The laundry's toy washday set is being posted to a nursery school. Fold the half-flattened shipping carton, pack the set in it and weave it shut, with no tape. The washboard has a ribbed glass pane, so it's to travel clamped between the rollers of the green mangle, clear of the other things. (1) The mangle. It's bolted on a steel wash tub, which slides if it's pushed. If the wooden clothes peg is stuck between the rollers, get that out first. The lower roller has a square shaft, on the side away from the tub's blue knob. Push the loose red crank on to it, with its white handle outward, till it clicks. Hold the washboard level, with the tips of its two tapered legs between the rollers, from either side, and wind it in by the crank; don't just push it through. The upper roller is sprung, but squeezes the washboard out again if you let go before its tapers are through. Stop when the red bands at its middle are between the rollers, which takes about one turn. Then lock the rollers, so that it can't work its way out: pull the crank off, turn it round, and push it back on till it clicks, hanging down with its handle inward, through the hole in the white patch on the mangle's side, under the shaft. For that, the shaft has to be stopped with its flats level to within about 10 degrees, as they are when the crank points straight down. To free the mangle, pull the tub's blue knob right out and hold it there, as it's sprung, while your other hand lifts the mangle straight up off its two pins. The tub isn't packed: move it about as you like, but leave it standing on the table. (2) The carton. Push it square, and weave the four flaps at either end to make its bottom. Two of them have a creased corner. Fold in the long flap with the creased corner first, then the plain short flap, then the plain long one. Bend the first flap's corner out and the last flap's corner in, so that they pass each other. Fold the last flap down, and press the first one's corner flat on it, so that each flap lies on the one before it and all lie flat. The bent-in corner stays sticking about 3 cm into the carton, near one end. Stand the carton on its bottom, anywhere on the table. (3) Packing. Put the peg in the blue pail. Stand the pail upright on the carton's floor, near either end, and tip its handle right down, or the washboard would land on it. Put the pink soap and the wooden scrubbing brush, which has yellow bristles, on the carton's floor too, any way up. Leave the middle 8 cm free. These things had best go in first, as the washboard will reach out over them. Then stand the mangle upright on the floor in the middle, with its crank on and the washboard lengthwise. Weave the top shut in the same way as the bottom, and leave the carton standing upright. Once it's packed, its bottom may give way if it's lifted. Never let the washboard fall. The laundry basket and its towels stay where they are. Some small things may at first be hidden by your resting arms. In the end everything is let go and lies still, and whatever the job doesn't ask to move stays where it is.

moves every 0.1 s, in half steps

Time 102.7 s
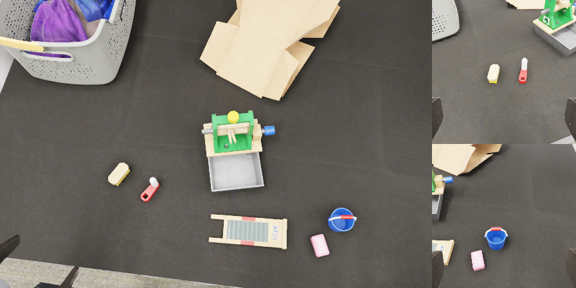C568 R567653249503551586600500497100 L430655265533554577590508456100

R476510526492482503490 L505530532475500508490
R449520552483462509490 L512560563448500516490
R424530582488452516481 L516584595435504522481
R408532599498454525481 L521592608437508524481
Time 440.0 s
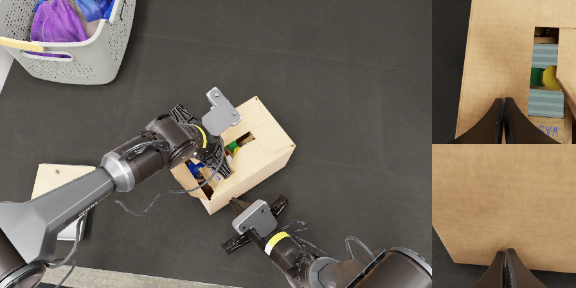C568 R506704297446550567578500563000 L496680323529589536562511422000

L497492494
L492452485
L488414476
L485388468502504502514
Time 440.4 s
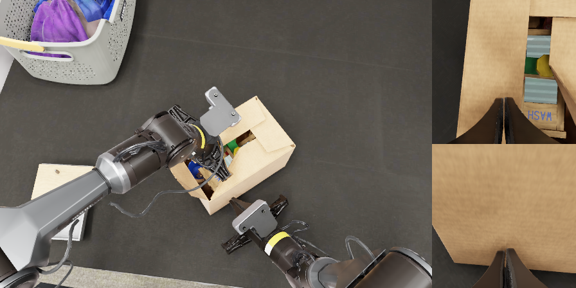C568 R506704297446550567578500563000 L495674320526591533561511422002

L487378468506504499506
L482416460514526510521
L479454453520548523518
L476484447525568533518
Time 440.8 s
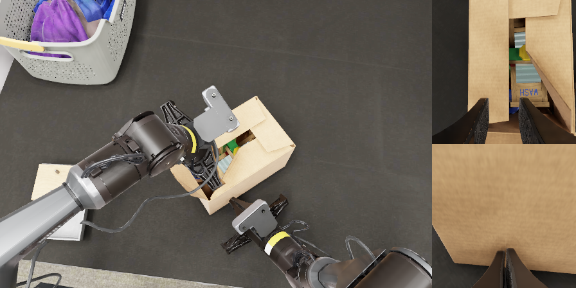C568 R506704297446550567578500563000 L492662312527590534549517414026

L471498446528576536508
L470502448530578536500
L472500450530580536500
L474498451531580534500
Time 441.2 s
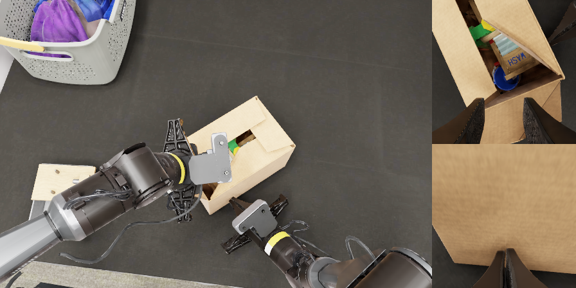C568 R506704297446550567578500563000 L487664302523592533504533406031

L477498453531582532500
L476500449531578528500
L473500445528576526500
L485496466521550515500
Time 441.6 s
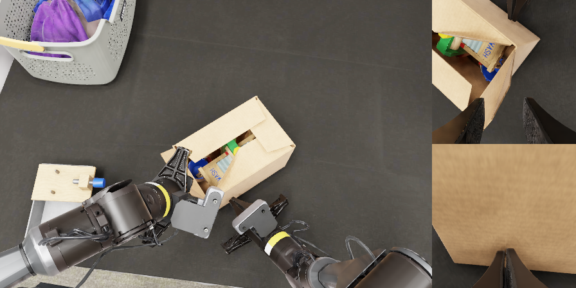C568 R506704297446550567578500563000 L482665293522591534465540416031

L496492488513528506500
L503488504510512500500
L505488507508508499500
L505490507508506499500
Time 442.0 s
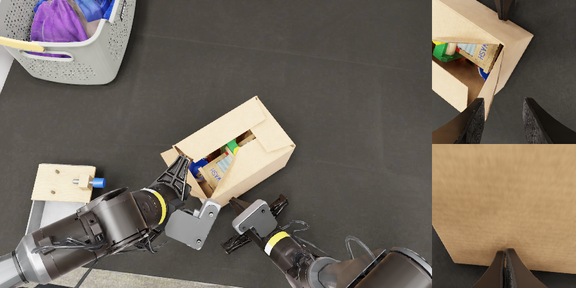C568 R506704297446550567578500563000 L481665290523591534455541421031

L505490505508506499500
L505490505508506497500
L505490505508506499500
L505490507506506499500
L505488507506504499500
L505488507506504499500
L505488507506504497500
L505488507506504499500
L505488507506504499500
L503488508506504497500
L503490508506504499500
L505490507506504499500
L505488507506504497500
L505488507506504499500
L505488507506504499500
L505488507506504497500
L505490507506504499500
L505490507506504499500
L505488507506504497500
L505488507506504499500
L508504515508506499500
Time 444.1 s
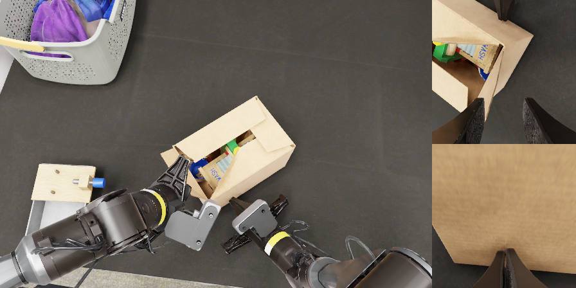C568 R506704297446550567578500563000 L481666290523591535455541421031

L513516520508506497500
L513520520506506499500
L513522520506506499500
L511520521506504501500
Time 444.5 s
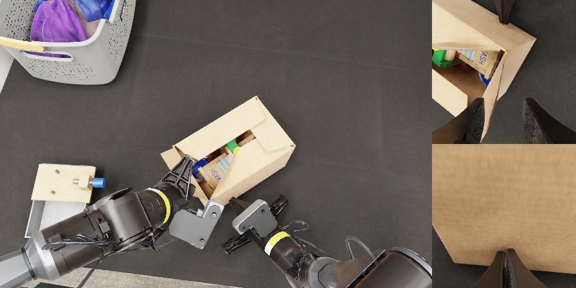C568 R506704297446550567578500563000 L483669292524591535454542422031

L509518521506504499500
L509514519506504501500
L507510517506504501500
L506510515506504501500
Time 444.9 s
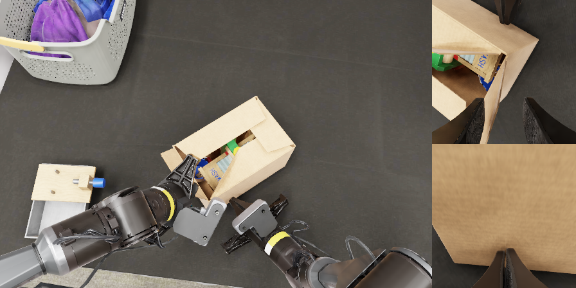C568 R506704297446550567578500563000 L484672293524591535453542422031

L506510515506504499500
L507512517506504499500
L506506515506504499500
L506502511506504499500
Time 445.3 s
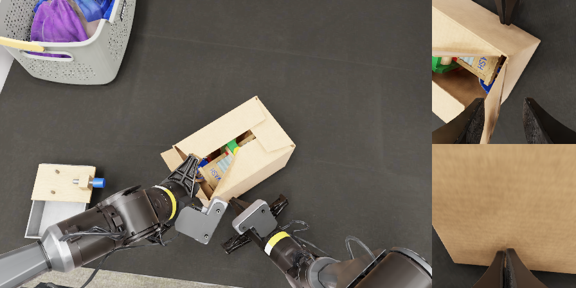C568 R506704297446550567578500563000 L484674294525590535454543422031

L503498510506504501500
L503498510504504501500
L502498510
L503496510
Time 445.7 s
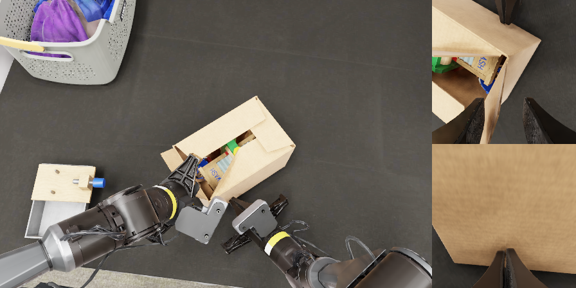C568 R506704297446550567578500563000 L484674294524590535453543423031

L503496508
L503496508
L503496508
L503496508506504499500
L503496508
L503496508
L503494508
L503494508
L503494508
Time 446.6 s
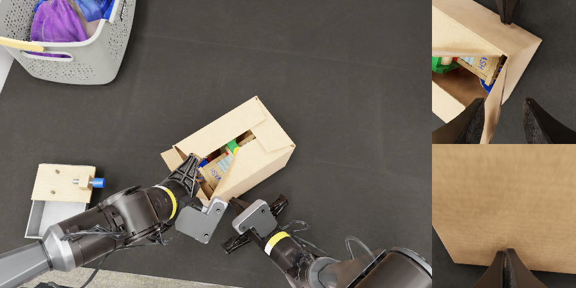C568 R506704297446550567578500563000 L484674295525590536453543423031

L503496506
L503496506
L503496506
L503496506
L503496506
L503496504
L500496502
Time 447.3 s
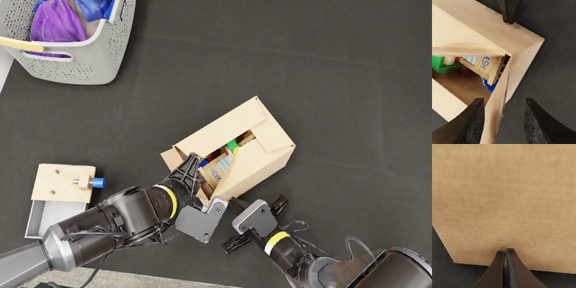C568 R506704297446550567578500563000 L484674295525590537453544424031

L500498502
hold
L502496502493478491500
L506494501487454482500
L509492503482436476500
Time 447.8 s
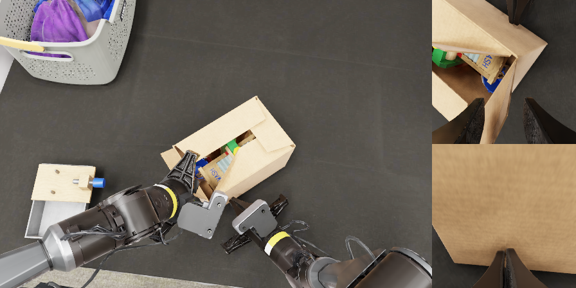C568 R506704297446550567578500563000 L485673296525589537466544417031

L507494503478430475500
L505494503478430473500
L505494503478430473500
L505494505477428471500
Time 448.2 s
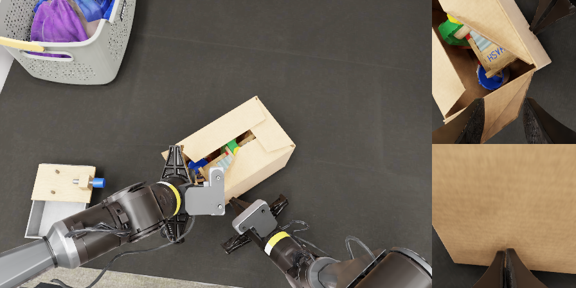C568 R506704297446550567578500563000 L485673296523590537505537407031

L505492509479428469500
L506490511479428469500
L510486513481426467500
L507484517480424465500
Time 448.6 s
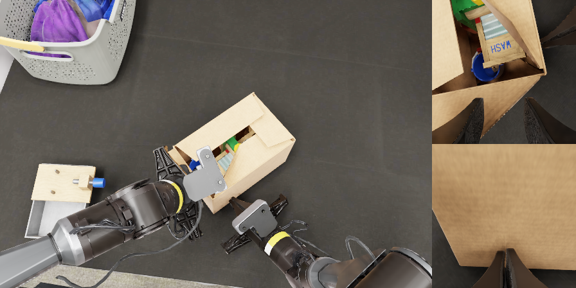C568 R506704297445550567578500563000 L486673297522591536544524413032

L501484522480424465500
L496486527483434468500
L492486529486444474500
L490490530491466481500
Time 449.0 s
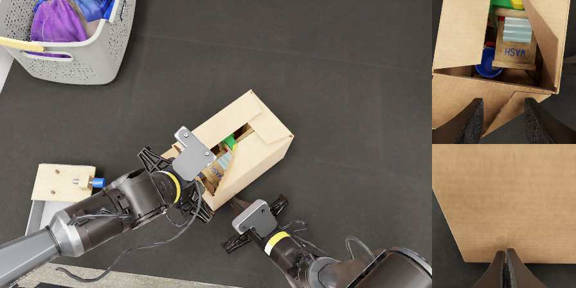C568 R506704297445550567578500563000 L484672301522590536573510432032

L490492528496482488500
L495494519499492492500
L500494510499496496500
L503494506
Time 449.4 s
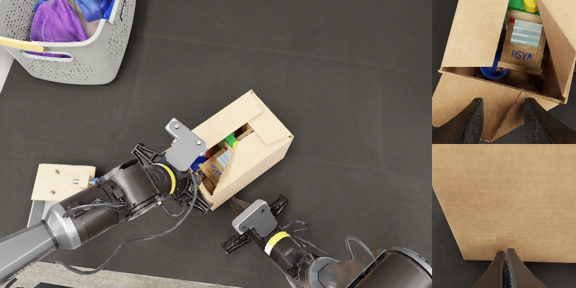C568 R506704297445550567578500563000 L483672303523590536577506436032

L503494504
L497470492
L489444483
L472432474501508494500
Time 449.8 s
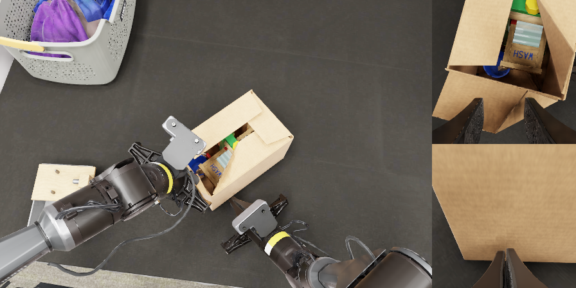C568 R506704297445550567578500563000 L482668302523590537577507436032

L459432470502520490500
L441450469505544481500
L426470469507558479500
L450482475507548481500
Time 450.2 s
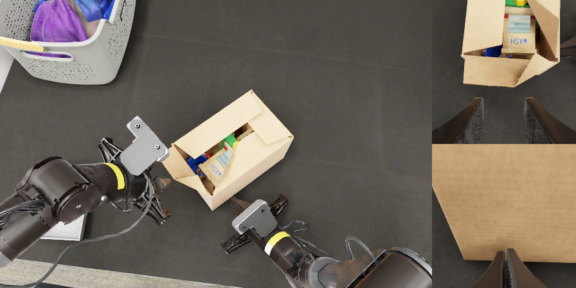C568 R506704297445550567578500563000 L471660298539586532561502421032

L483486484506528487500
L503490493503510491500
L506492497501502494500
L506494497
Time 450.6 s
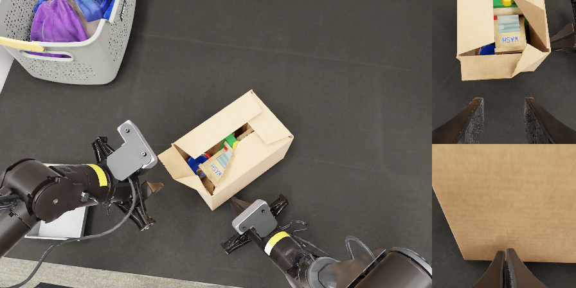C568 R506704297445550567578500563000 L469659297544585530554501416032

L504494497
L504494499
L504494499
L504494499
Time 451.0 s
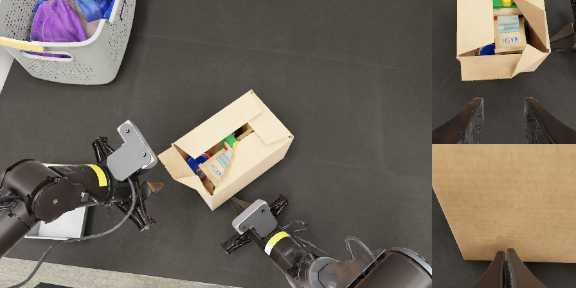C568 R506704297445550567578500563000 L470659297545584530554501416032

L504494497
L504494497
L504494497
L504494497
L504494497
L504494499
L502496500
hold
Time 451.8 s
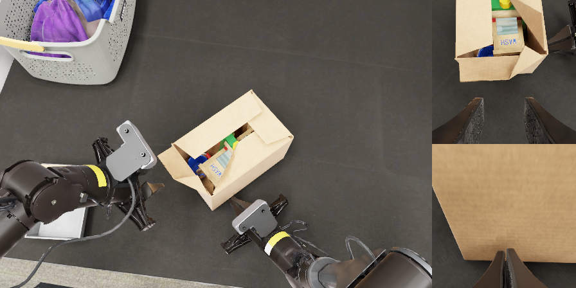C568 R506704297445550567578500563000 L470659296546584530554500416032

hold
L510506497514520514500
L519512491529540528500
L525518490540556538500
L523522492545562544500
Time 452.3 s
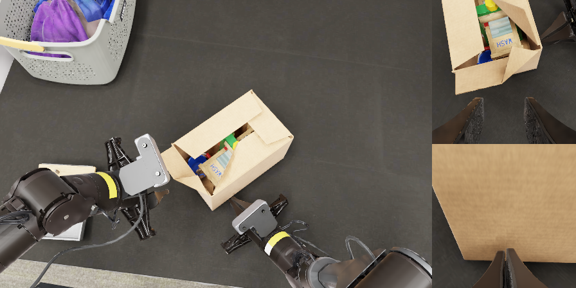C568 R506704297445550567578500563000 L473660295542585533535519408032

L523526492547564545500
L523526492549564545500
L521526495549566545500
L522524497549566543500
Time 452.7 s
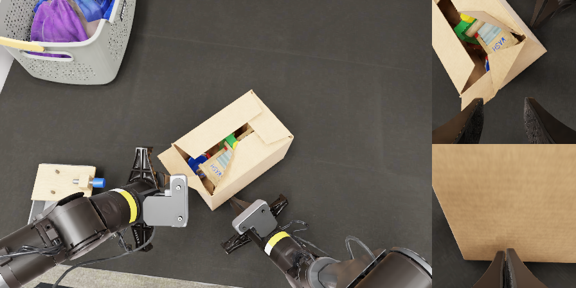C568 R506704297445550567578500563000 L477663293536584542493547412032

L527532502540554536500
L531538505531542528500
L531548516517524518500
L530554524509514509500
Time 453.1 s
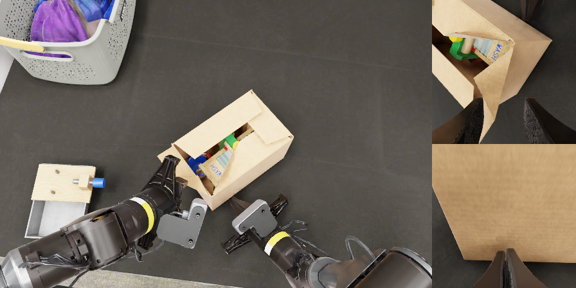C568 R506704297445550567578500563000 L481669294534582547467557424032

L524542523502498500500
L519530517495486493500
L512512512487466482500
L511502508480450473500
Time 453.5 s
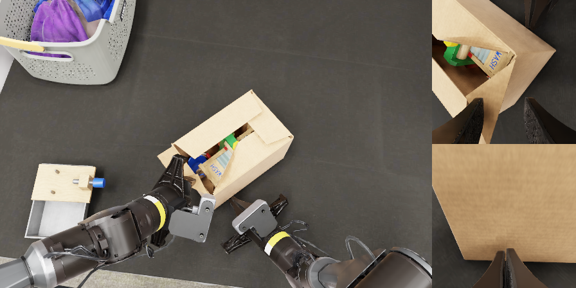C568 R506704297445550567578500563000 L484674296535581547478555420032

L509496509474440465500
L508494511472436464500
L506494511473436466500
L506494511470434464500
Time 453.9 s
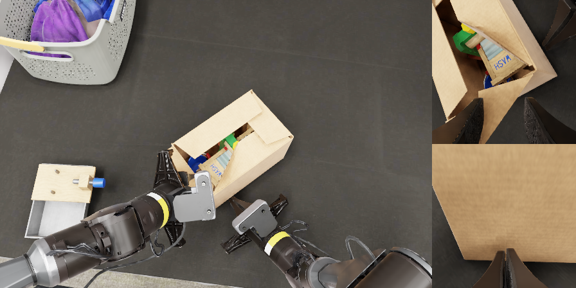C568 R506704297445550567578500563000 L486672297536581547517544412032

L502496512470434464500
L498498512470434464500
L494498515470434464500
L493500517468434464500
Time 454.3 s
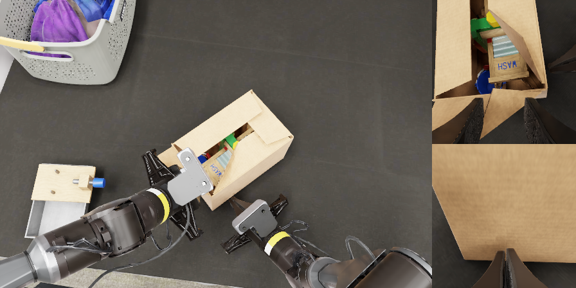C568 R506704297445550567578500563000 L486671299536580548555523420032

L491500520471436466500
L489502520473442470500
L486504524481456479500
L484504527486470486500
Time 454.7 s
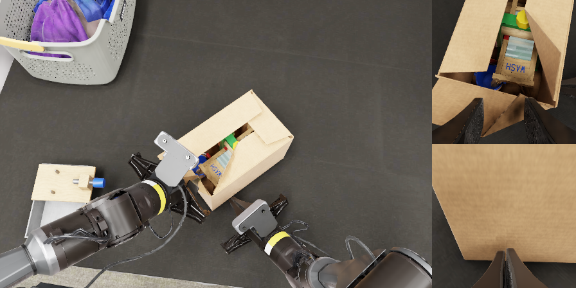C568 R506704297445550567578500563000 L483671302534581548578503438032

L487504522493484493500
L493502519495494497500
L498502512
L500502510
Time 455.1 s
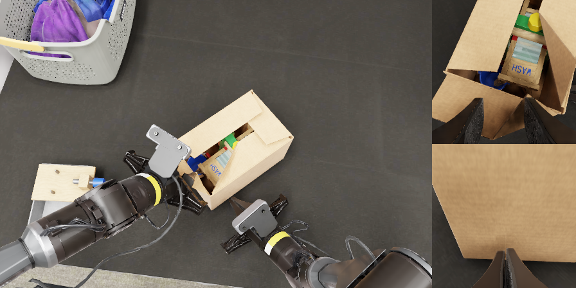C568 R506704297445550567578500563000 L482671304535581547581499442032

L495486497
L490472487
L476450475500502502500
L467436469500506502500
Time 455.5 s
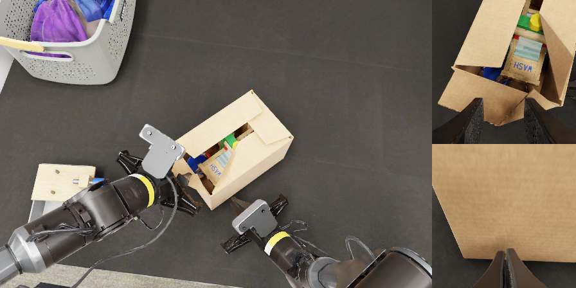C568 R506704297445550567578500563000 L479666302535581547581499442032

L451444469499528504500
L454460477499536504500
L442472478499552508500
L454480479499548506500
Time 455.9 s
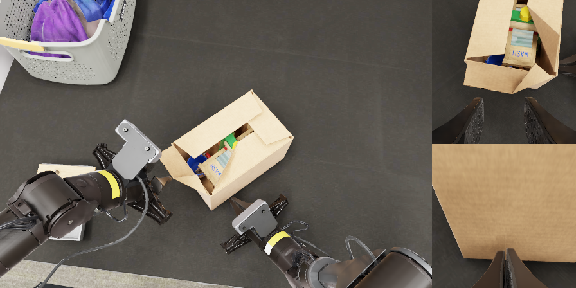C568 R506704297445550567578500563000 L471659299542582539568500427032

L473490482499534504500
L492498487498518502500
L499500492498506500500
L499500496
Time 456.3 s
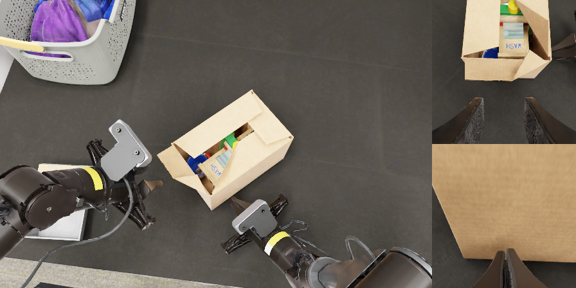C568 R506704297445550567578500563000 L469658297546582534560500420032

L499502496
L499502496
L499502496
L499502496
L499502496
L499502496
L499502496
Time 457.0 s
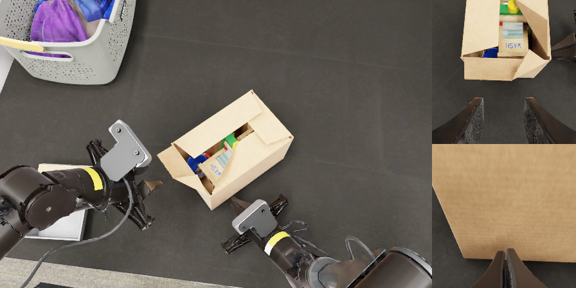C568 R506704297445550567578500563000 L469658297546582534560500420032

hold
hold
hold
hold
R508488489 L495528509502500498490
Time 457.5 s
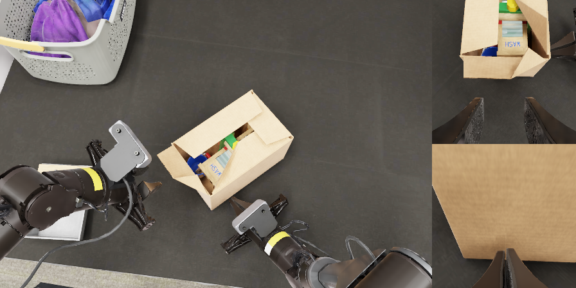C568 R506704297445550567578500563000 L469658297546583533560499420030

R517474477 L493556517505502493490
R522470472 L493566521507502491482
R540478486497506492513 L498572527509502491484
R555482502496512486513 L503576530509500491488
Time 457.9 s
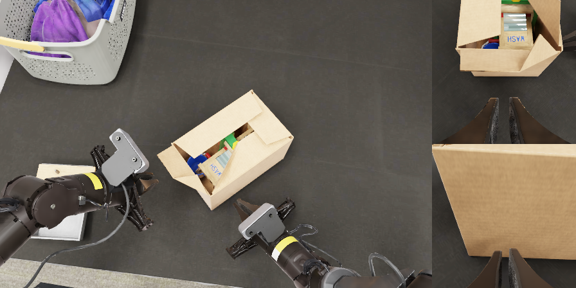C568 R509698294446550568578499563009 L468669299550580534558498419005

R552492506496512484509 L502560528509500493492
R564498519495518481524 L512548526508498497500
R577502527493522479524 L520540527
R582502532490524477511 L522538527
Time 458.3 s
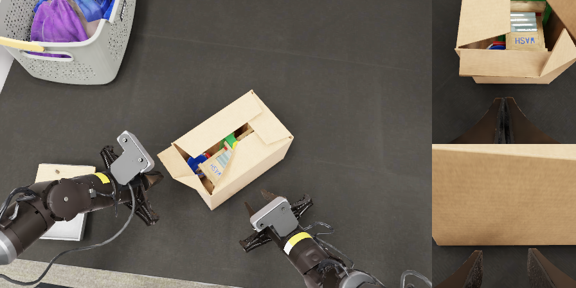C568 R519696297458557571583493555036 L470677303552577537559499419000

R585496529487526480523 L524514523
R587492525483526482523 L525490518
R584492520483524484511 L525474518
R576486505480518487500 L532468525494500511500
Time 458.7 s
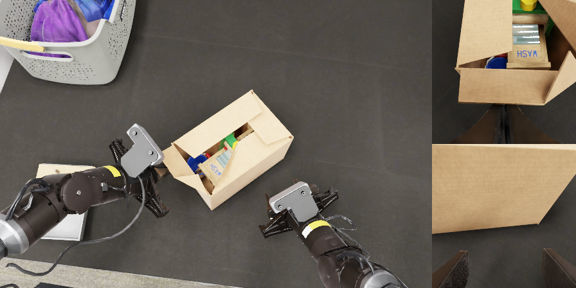C568 R532695302474566571589488544059 L474675306552577538559499420000

R568480494476514491500 L541470528485502521500
R556470485476508500500 L548482535480500527500
R545464479475504506500 L548496539479498532500
R529454475478498514500 L549516541482498529500
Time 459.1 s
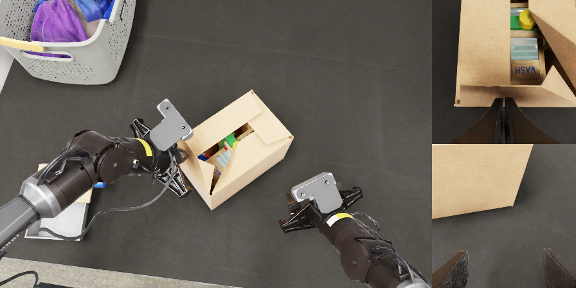C568 R542689300478574563591493540059 L482672312541587528559499419000

R518448471483494519500 L549528541484498527500
R497436470491486524500 L542534536490500516500
R483426470498480527500 L535536529495500509500
R477424471502478524500 L528534524
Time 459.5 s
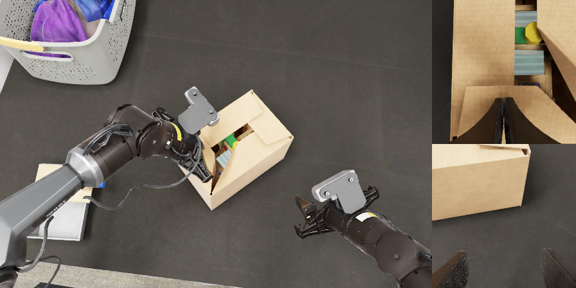C568 R543680296467574558589505545059 L488676317533591523559498419000

R473420472506476523500 L519530517
R471418472510476523500 L512528512
R472420474513476520500 L507524509
R479448483510484515500 L505520507
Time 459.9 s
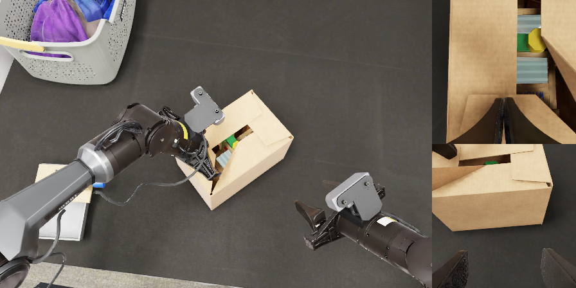C568 R539665291450566556581513557059 L491679319533591523559498419000

R487474492505492507500 L503518504
R494490499 L500518502
R496494501 L500518500
R498494500 L495502495505498505500
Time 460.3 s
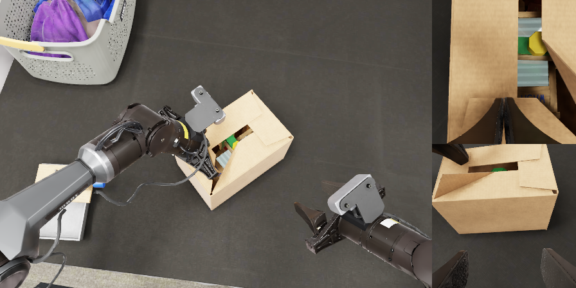C568 R538664290448564556580513559059 L491679319534591524559499420000

R498494502 L488486490509496507500
R498494502 L485460480513492508500
R498496502 L482434472520490509500
R498496502 L485432478519490507500
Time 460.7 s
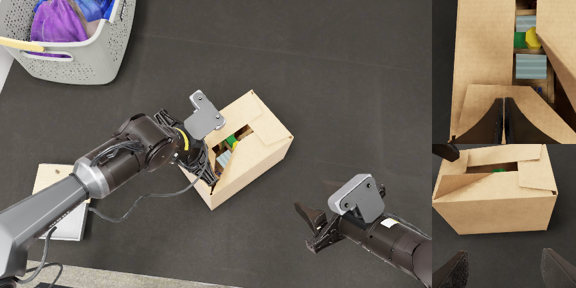C568 R538664291448564556580513559059 L490675317529591530562506421000

R498496502 L510444470515492506500
L532456459513492504500
R498496500 L538464460510494502500
R498496500 L547466462510494500500
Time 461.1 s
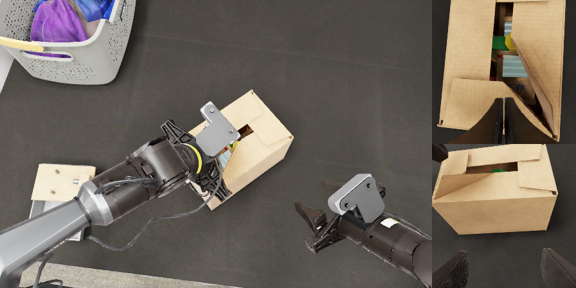C568 R538664291448564556580513559059 L494668309525589537564514424000

L555468461510494500500
L559474461510494502500
L552506470507496503500
L543536479504496501500
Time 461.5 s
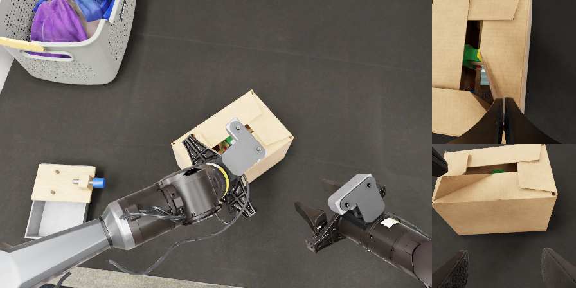C568 R538663291448564557580513559059 L503667303523588541565518426000

L525548492
L516548498
L501528506
L491510509
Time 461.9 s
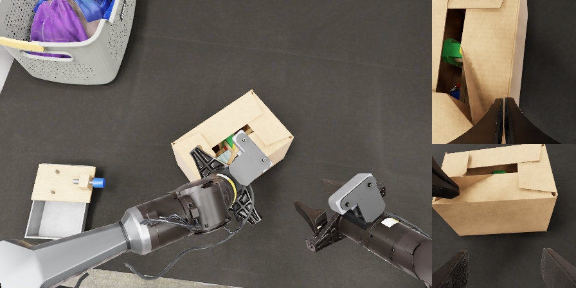C568 R538663291448564557580513559059 L505674302522588542566518427000

L473498520
L458492527
L449496534
L448504532
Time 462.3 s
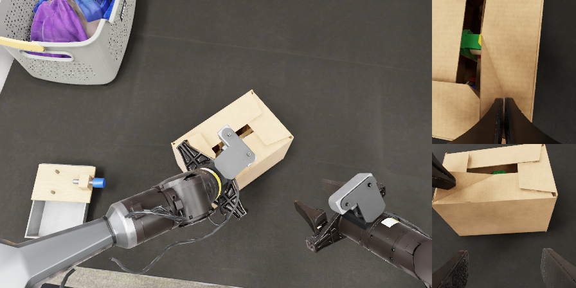C568 R538663291448564557580513559059 L498675305521588542566519427000

L459520524
L467530519
L478534514
L483536511
